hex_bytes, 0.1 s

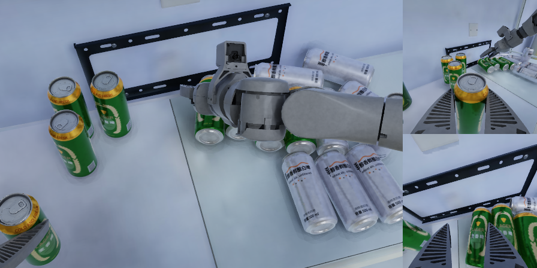R 5 706 612, -24 69 69, 97 20 13, 82. L -282 639 288, 40 40 82, 90 -2 -43, 70. Camera 826, 0 82 58, 100 0 0

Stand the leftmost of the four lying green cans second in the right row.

7DA8437E97CA7CF80B4D9800800800800800800C0B
